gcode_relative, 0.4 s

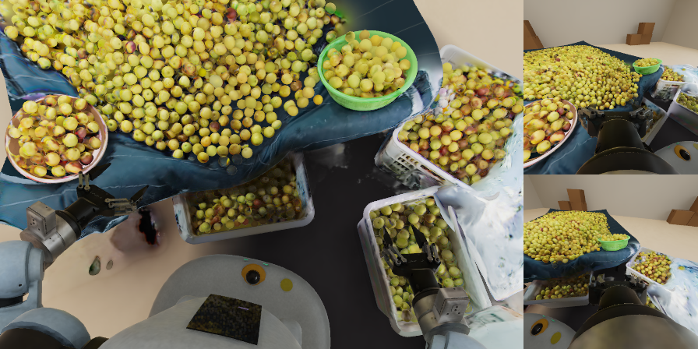R 311 -310 560, 77 19 -61, 27 -96 3, 62. L 301 316 573, 78 -25 -58, -30 -95 0, 104. Camera 175 -23 1357, 24 5 -97, 21 -98 0

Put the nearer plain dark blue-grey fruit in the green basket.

T1 G91 G1 X8.0 Y42.4 Z-15.8 A-0.9 B3.2 C1.4 S39.3
